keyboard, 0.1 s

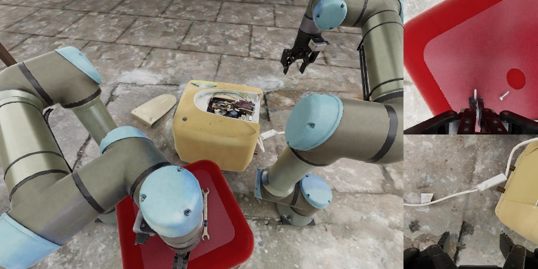R 387 489 717, 0 100 -1, -99 0 -15, 70. L -39 538 83, 0 100 0, 13 0 99, 5. Camera 888, -1 79 61, 100 1 0

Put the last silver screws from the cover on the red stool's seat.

R> x1 L> f3 x5
